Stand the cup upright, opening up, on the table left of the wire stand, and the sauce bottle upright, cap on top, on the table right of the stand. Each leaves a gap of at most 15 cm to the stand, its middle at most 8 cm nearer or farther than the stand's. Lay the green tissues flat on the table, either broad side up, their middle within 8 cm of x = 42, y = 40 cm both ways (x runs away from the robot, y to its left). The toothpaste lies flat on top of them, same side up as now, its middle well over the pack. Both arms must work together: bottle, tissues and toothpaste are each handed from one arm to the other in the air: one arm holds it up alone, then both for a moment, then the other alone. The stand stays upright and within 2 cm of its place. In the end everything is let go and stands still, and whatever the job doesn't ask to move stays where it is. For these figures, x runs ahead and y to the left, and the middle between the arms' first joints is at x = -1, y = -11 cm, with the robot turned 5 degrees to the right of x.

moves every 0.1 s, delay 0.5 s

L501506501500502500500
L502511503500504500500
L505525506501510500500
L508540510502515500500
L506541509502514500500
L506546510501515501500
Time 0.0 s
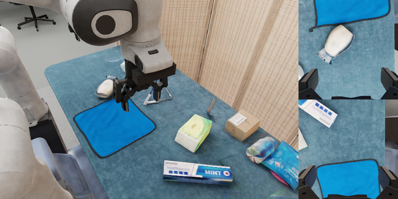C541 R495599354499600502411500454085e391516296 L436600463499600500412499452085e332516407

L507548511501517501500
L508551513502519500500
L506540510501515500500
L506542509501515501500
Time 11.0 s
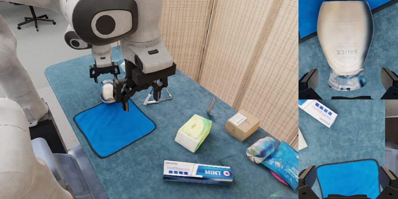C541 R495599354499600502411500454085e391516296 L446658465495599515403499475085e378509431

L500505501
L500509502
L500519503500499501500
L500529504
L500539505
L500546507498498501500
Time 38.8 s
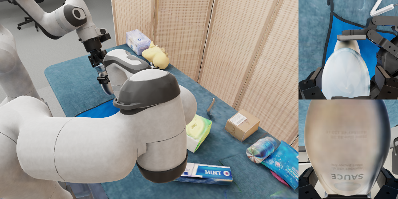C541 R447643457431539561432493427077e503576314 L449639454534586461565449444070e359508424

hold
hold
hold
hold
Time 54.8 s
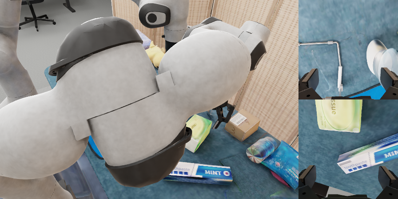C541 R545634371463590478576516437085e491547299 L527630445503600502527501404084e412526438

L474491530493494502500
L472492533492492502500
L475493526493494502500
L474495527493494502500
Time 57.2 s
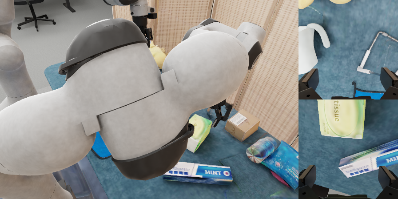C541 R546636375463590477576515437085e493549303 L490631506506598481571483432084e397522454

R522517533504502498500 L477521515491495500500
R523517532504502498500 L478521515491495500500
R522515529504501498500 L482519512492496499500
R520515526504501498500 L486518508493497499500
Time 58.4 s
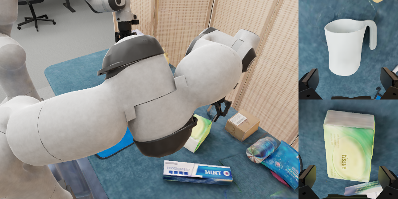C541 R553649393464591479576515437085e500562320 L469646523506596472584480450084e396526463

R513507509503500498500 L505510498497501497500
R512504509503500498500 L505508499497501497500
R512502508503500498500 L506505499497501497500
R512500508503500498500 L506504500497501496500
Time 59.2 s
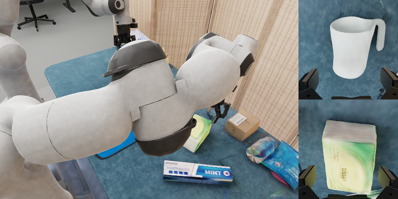C541 R554654396464591480575516436085e500566323 L467650523506595469585480452084e397528465

R504500501 L504501501
L503500501
L503499501
L502499499
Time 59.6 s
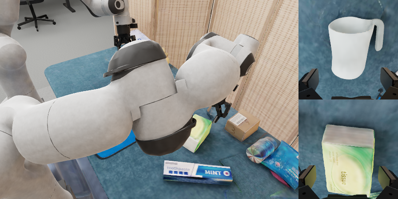C541 R556654397465592481575515436085e500566323 L468651523507595468585478452084e397528465

hold
R498499500
R498499500
R498499500
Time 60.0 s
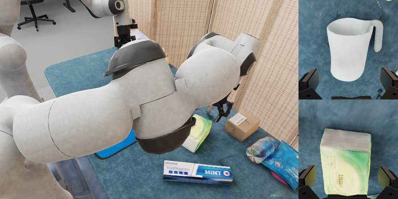C541 R558654397466592482576515437085e500566324 L468652523509594467584476452084e397529466

R498499500
R498499500
R498499500
hold
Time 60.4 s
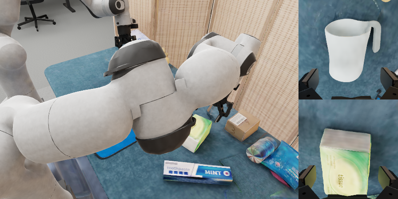C541 R558654397466592482576515437085e500566324 L469651523509594467584475452084e397529466

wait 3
L499503498
L499507498
L500517495
L500527493
L501536491
L502543490
L503542489
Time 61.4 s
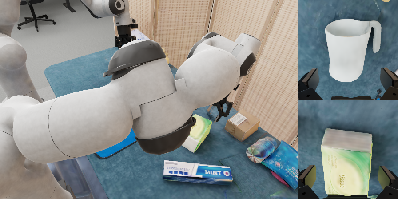C541 R558654398466592482576516437085e500566324 L469652523509594467584475452084e397529466

L504539489
L504529492
L504521494
L503512497
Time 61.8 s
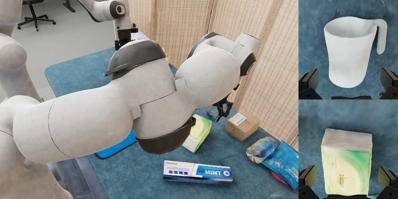C541 R558654398466592482576516437085e500566324 L469658521508594466585476452084e399531468

L502506499503501499500
R499501500 L502502500503501499500
R499502500
R500507500 L501500500502501499460
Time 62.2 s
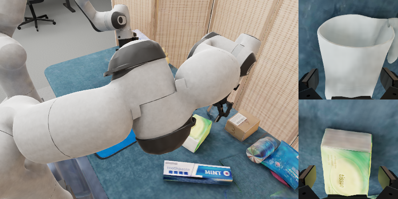C541 R558654398466592482576516437085e500566324 L469670517508593465585476453084e402535471

R500511500 L501500500502501499460
R501517500 L500500500502501500460
R501521500 L499500500502501500460
R499520502 L498500500501501500460
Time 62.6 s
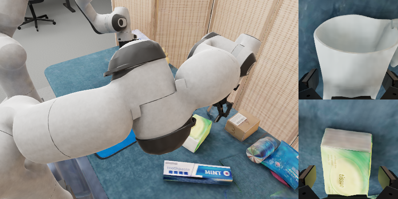C541 R557654397466592482576516437085e500566324 L470672517508594466585476453084e403536471

R498518504 L497500500501500500460
R495514508 L497500500500500500460
R494510510 L497500500
R494511510 L497498500
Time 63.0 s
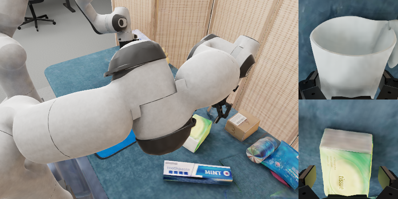C541 R557656397466592482576516437085e501566324 L470672517508594466584475452070e403536471

R495512510 L498495500
R497515508 L498489500
R498517507 L498484500
R499518506 L499481499
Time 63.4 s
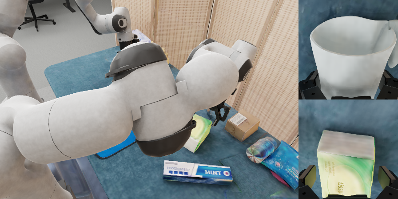C541 R556659397466592482576516437085e501567323 L470672517509594467584475452070e403536471

R500516506 L500481499
R500514507 L499481498
R501513507 L499482497
R501513507 L498482496
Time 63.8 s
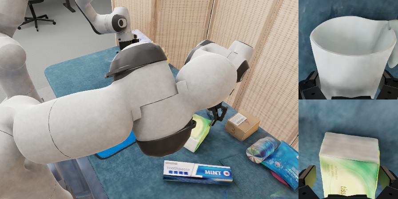C541 R554661398466592482577516438085e501567323 L470672517509594467584476452070e403536470

R501513507 L498482496
R501512507 L498484496
R501511507 L498486496
R502511507 L498488496
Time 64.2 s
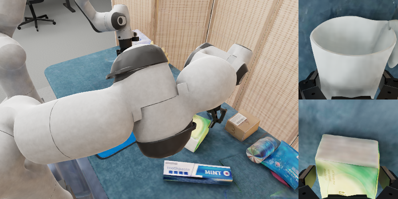C541 R554663398466592482577517438085e501568323 L470669518510595469584475451070e402534469

R502510506 L498490496
R502509506 L498491497
R503507505 L498491497
R504505503 L499491497
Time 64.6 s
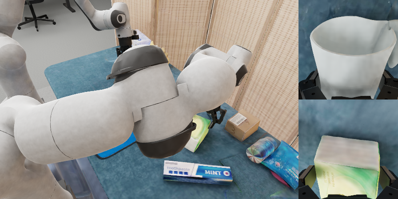C541 R554664398465592482577517438085e501568323 L470666518510595469584475451070e401533468

R504503502 L499492498
R504501501 L500494500
R503500500 L501497501
R502499499 L501500502
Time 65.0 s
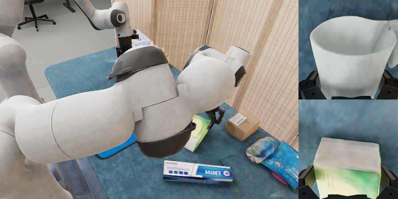C541 R553666399465592482576516437085e501569324 L470665517510594469584475451070e401532468

R501499498 L501502502
R501498498 L501502503
R501498498 L501502503
R500498498 L501502503
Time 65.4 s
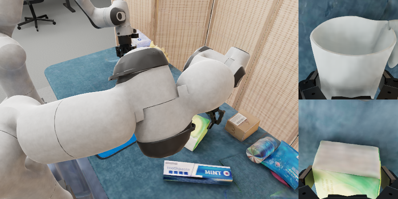C541 R554667400466592483576516437085e501570325 L470663516509594467584475452070e400531467

R500498498 L501503502
R499498498 L501503502
R499498498 L501503501
R499498498 L501503501
R499498498 L500503501
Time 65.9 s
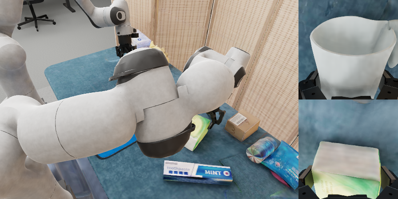C541 R554667400466592483576516436085e502571325 L470662516509594467584475452070e400531467

R499498498 L500502500
R499498498
R499498498
R499498498
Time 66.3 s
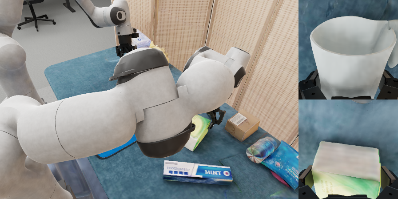C541 R554667400466592483576516436085e502571325 L470663517508594467584476452070e400531467

R499498498
R499498498
R499498499
R499498499
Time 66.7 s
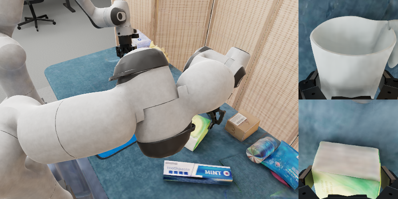C541 R554667400466592483576516436085e502571325 L470663517508594467584476452070e400532468

R499498499 L498498498500501499490
R499499499 L495496497500503497490
L490493492500507492490
L484489488499510488490
L481485483499513482490
L479483481499515478490
L482484482501516476490
L485486484502516475490
L491489487503516475490
L494492489504516475490
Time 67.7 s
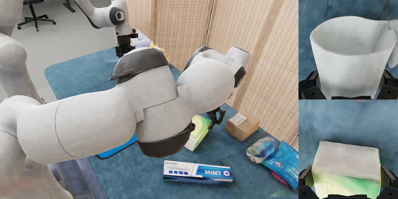C541 R554667400466592482576516436085e501571325 L468663516511593465579471446070e398531468

L498494492505515475490
L500496494506515475490
L502497496507514475490
L504498497508514475490
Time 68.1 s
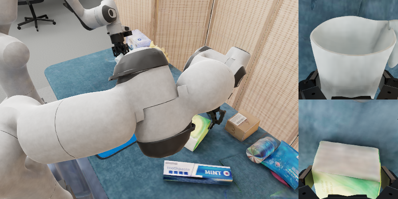C541 R554667400466592482576516437085e501571325 L464659514524588460561454436070e392527468

L506501498508513475490
L508503499508513474490
R499500500500500500460 L509505500508512474490
R499500500500500500460 L510506501508512474490
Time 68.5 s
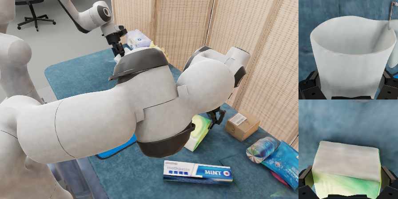C541 R554667400466592482576516437085e501571325 L463658513538582456537443426070e387526470

R499500500500500500460 L512505502508511474490
R499501500500500501460 L514504504509511473490
R500501500500501501460 L517503506510510473490
R500501500500501500460 L518503507510510472490
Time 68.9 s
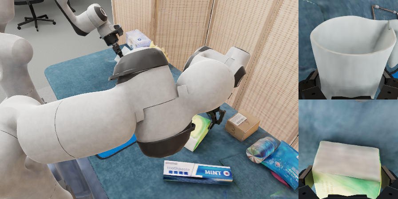C541 R554667400466592482576516437083e501570325 L465657513550574456511443418070e383527473

L518503508510509472490
L518503508511508472490
L518504509511507472490
L518505509512506472490
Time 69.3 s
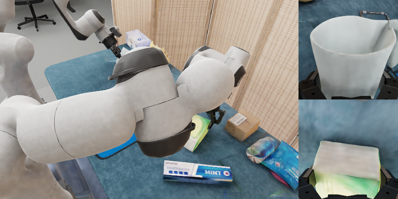C541 R554667400466592482576515437077e501570325 L467659514561565454488451414070e380531478

R500499501 L517509508510504475490e493529523
R500496501 L516514507509503478490e496531523
R500490501 L513518505506501484490
R500486501 L510519504504500489490
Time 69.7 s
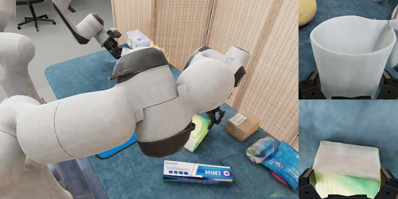C541 R554667400466592482576515437077e501570325 L470659516571553453468466412070e377536484

R500482501 L508517504502499492490
R500482501 L506512504502499494490
R500482500 L504508503501498495490
R499483500 L503506503501498496490
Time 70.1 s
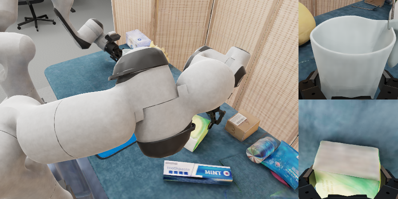C541 R554667400466592482576516437077e501570325 L473662518578542453456483412070e375543490

R499483501 L502506502501498497490
R498483501 L502506502501498497490
R498484501 L502506501500498498490
R498486501 L502505501
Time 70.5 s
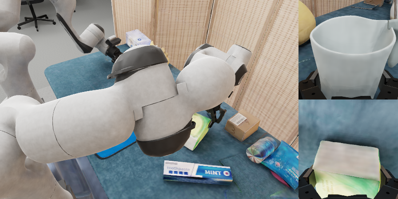C541 R554664400466592483575516436077e501569325 L475667518579539453454487412070e375549493

R499488500 L502505501
R499490500 L502504501
R498492500 L501503501
R498492501 L501503501
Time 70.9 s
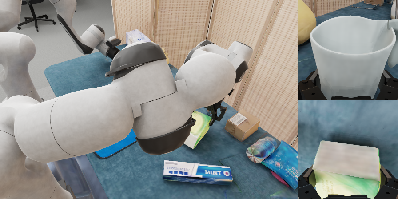C541 R555661400466592482575516436077e501567325 L475668518580538453454488412070e375550494

R498492501 L501503501
R499493501 L501503501
R499495500 L501502500
R500498500
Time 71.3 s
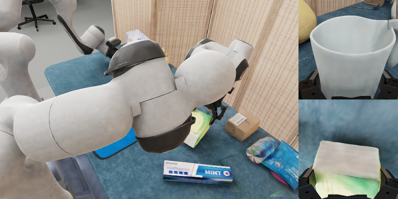C541 R555660400466592482575515436077e500566325 L475669518580538453454488412070e375551495

hold
hold
hold
L500500499501500500515
L500500499501500500515
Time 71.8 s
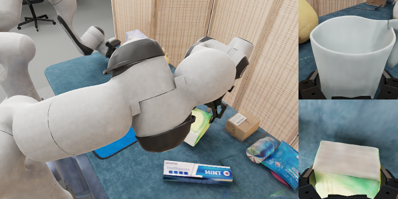C541 R554658400466592482576515436077e500566325 L475670519581537455456488411070e375551495

L500500500500500500515
L499500500500500501510
L496499502
L494497503
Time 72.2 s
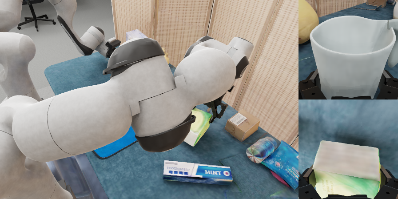C541 R554658400466592482576515437077e500565325 L476670519581536455456489411070e375551495

L485492508
L478487512
R497500498 L466481516
R493500497501501501490 L457476517
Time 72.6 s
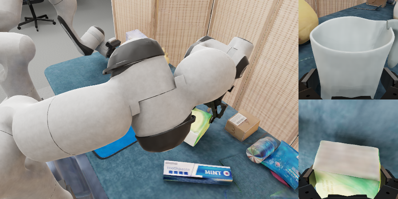C541 R554658400466592482576515437077e500565325 L476670519582536455456489411085e375551495

R493500497 L464480511
R486497493502503500490 L459482501497503503500
R480495490503505500490 L456484491495504505500
R478493490503505499490 L458486486494504505500
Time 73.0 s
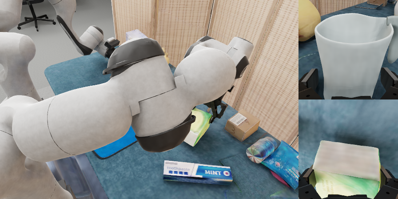C541 R554658400466592482576515437077e500565325 L473669521582537456457489411085e375551495

R473492486504506498490 L455485479493504507500
R469491484504506498490 L452484474492504508500
R464491482505507498490 L449484469491505510500
R471492485503505498490 L460486473492504508500
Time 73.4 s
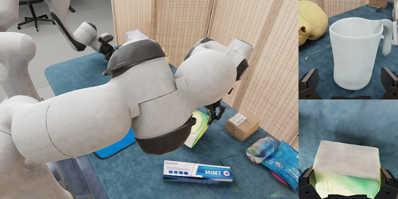C541 R552659399464592483574517436077e500565322 L464665527583536457457490410085e370548494

R469493485503506498490 L462484469491504510500
R466493486504507498490 L464483464489505512500
R463492487505507498490 L463483459488506513500
R458491486505508499490 L466481454487506515500
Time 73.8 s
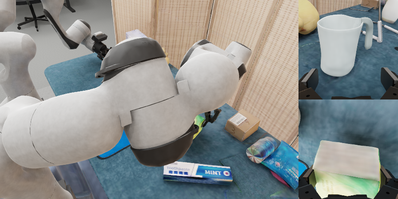C541 R545657395461592488570521432077e499560313 L453663524580536453455483412085e367544491

R455490486505510499490 L469479450486506517500
R459491488505509499490 L475480453487505517500
R457491492505510499490 L481480450487506518500
R454491496506511499490 L487480447487506520500
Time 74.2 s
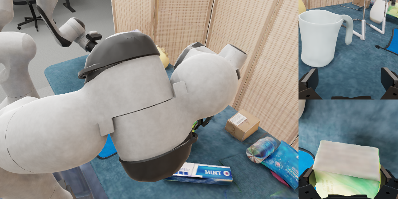C541 R536656391460591494566524428077e495554304 L443660518576538447454473415085e365539488

R460492499505510499490 L490483452488506518500
R459491505505510500490 L495482450489506519500
R460491510506511500490 L498482450489506520500
R464491513506511500490 L499484453490506519500
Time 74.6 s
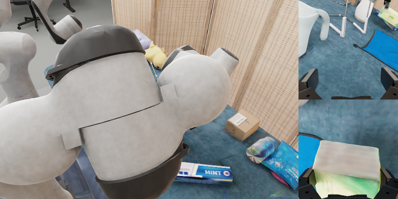C541 R524653388458591502559529424077e490548294 L437655507569539439455457422085e365533482

R466491518506511501490 L502483452490506520500
R467491522506511501490 L505483451490506521500
R471492524506510501490 L505484454491506520500
R473492529506510501490 L507484453492507521500
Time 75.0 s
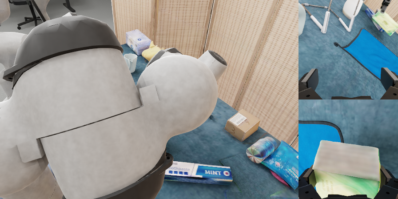C541 R511651388457589511550534421077e484543287 L438651495561540431459441430085e368527476

R474492532506510502490 L508484453492507522500
R477492532505510502490 L507485455493506521500
R478492536505509502490 L509486455493506521500
R479492540505509502490 L509486455494506522500
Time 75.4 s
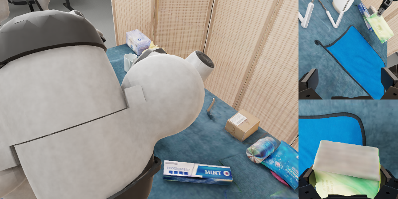C541 R501648393456587520541540418077e481541284 L442646483552540425467428439085e372523471

R480492541505508502490 L510486456494506522500e513490475
R481492543506508502490 L511487456495505522500
R483492542506508502490 L511487457495505521500
R485493539506508503490 L510488462496504519500
